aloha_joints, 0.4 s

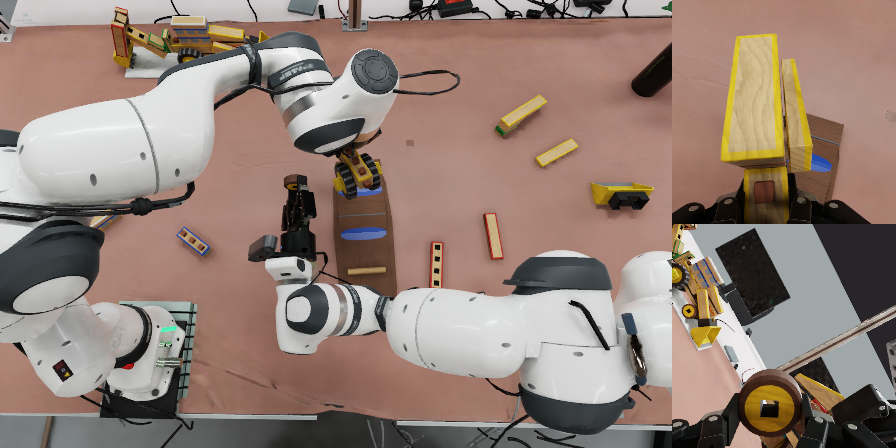R joints 100 45 -18 -95 -87 99 77, 312 134 244, 100 4 6, -3 -48 88, 51. L joints -51 16 -6 -103 16 117 -85, 390 31 254, 19 13 -97, 36 -93 -5, 33. Camera -49 27 1057, 31 3 -95, 0 -100 -3
[-0.883, 0.272, -0.099, -1.799, 0.284, 2.049, -1.484, 0.37, 1.752, 0.787, -0.307, -1.655, -1.519, 1.734, 1.339, 0.58]

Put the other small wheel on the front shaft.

[-0.899, 0.296, -0.087, -1.765, 0.273, 2.006, -1.621, 0.00, 1.752, 0.787, -0.307, -1.655, -1.519, 1.734, 1.339, 0.12]
